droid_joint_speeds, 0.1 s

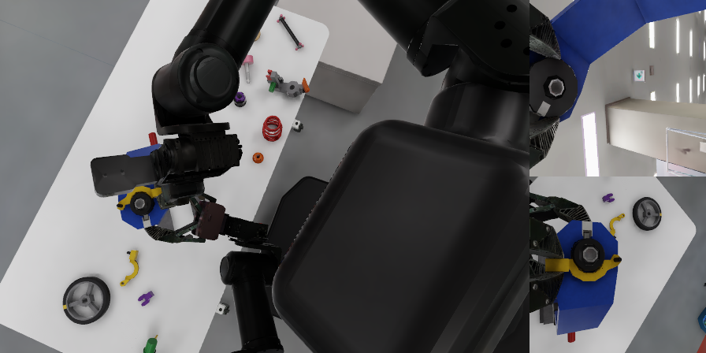R joints -80 -38 86 -124 -131 36 -72, 380 14 328, 42 26 -87, 59 -81 5, 16. L joints -11 11 -60 -62 157 44 -84, 410 51 298, 86 13 50, -14 99 -2, 68. Camera 161 16 958, 7 -16 -98, -93 -38 0

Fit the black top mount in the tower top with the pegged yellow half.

[0.00, -0.01, 0.00, -0.01, 0.00, 0.00, 0.00, 1.00, 0.08, 0.05, 0.01, -0.19, 0.05, -0.20, 0.06, 0.32]
